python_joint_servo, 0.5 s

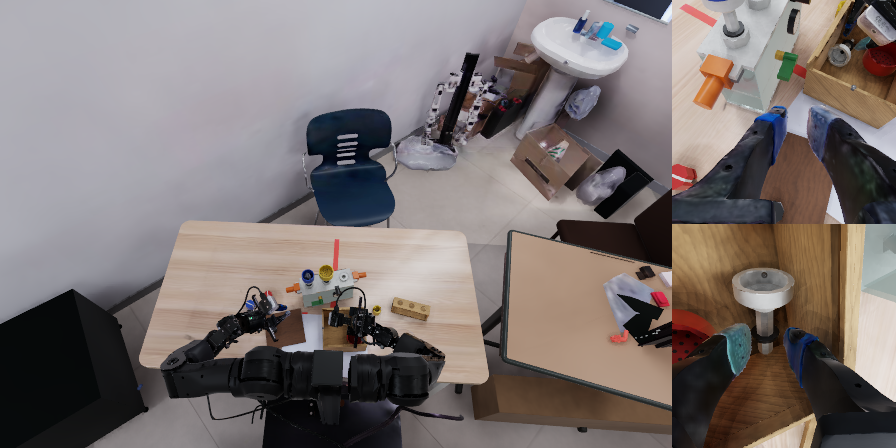R joints 24 29 -64 87 4 21 -54, 264 -58 41, 35 14 -93, 94 -9 34, 22. L joints 2 -75 39 97 -40 -27 -17, 247 164 169, 48 -73 -48, -84 -55 0, 13. Camera -161 -4 1321, 54 1 -84, 4 -100 1
right.servo_j([0.416, 0.506, -1.125, 1.525, 0.064, 0.368, -0.943])
right.gripper.move(0.022)
left.servo_j([0.034, -1.303, 0.688, 1.690, -0.693, -0.468, -0.294])
left.gripper.move(0.013)

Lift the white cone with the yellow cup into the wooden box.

right.servo_j([0.411, 0.597, -1.029, 1.810, 0.194, 0.351, -1.096])
